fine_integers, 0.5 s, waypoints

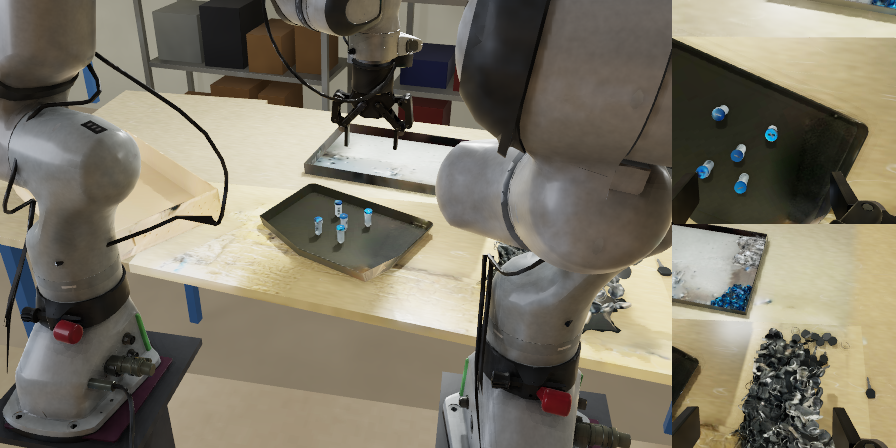R 355 -352 400, 49 -1 -87, 3 -100 3, 88. L 481 -27 175, 0 0 -100, 0 -100 0, 88. Camera -644 -195 684, 84 18 -51, 20 -98 0
35539,-35221,40033,30208,572,7935,8836,48064,-2677,17462,31390,26,-38,8829

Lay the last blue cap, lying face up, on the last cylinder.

35538,-35220,40034,30208,571,7935,8840,47640,-2475,17678,31367,4,-45,8826
